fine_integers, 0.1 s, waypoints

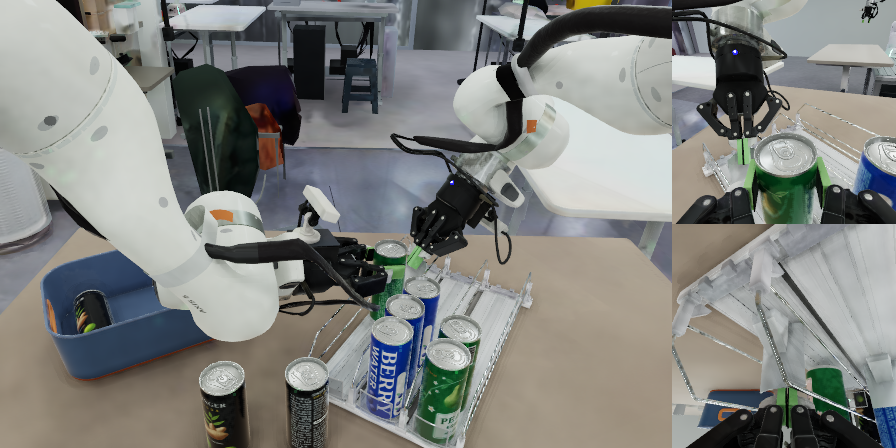R 593 -142 73, -29 54 -79, -89 -46 1, 0. L 504 -88 127, 36 -92 -15, -93 -37 0, 53. Camera -153 9 562, 87 -1 -49, 0 -100 3
59273,-14220,7302,-22979,13999,7975,44,50403,-8801,12654,16081,-10904,13870,5251

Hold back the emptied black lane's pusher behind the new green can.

59351,-14232,7283,-22910,14017,7960,1,50628,-8767,11848,16228,-10790,13837,2464
